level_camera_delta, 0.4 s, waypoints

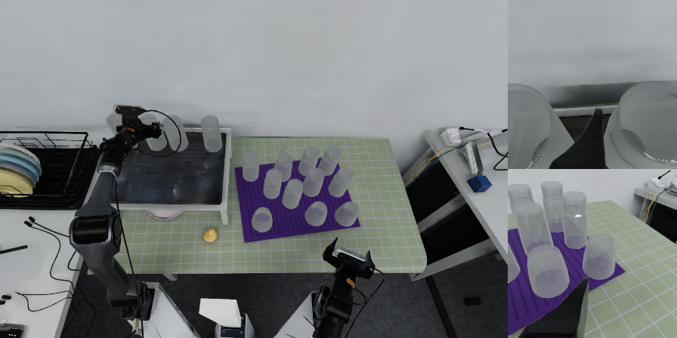R 332 916 262, 40 35 85, 91 -3 -42, 100. L -357 796 663, 9 55 83, 99 0 -11, 68. Camera 1084, 2 86 52, 100 -2 0

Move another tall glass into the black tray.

R508476573501490504500 L517464439496502500499
